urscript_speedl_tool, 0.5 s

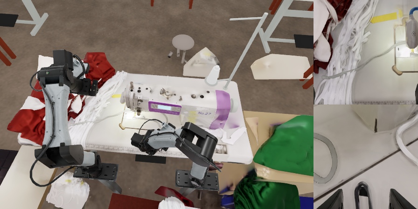R 77 910 388, 46 63 63, 80 1 -60, 45. L -298 651 489, 4 88 46, 100 1 -9, 98. Camera 964, 2 84 54, 100 -2 0

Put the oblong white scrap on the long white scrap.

speedl(in_tool([0.057, 0.208, 0.023, 0.16, -0.67, -0.18]), a=5) # right
rq_move(116) # right
speedl(in_tool([0.000, 0.000, 0.000, 0.00, 0.00, 0.00]), a=5) # left
rq_move(0) # left
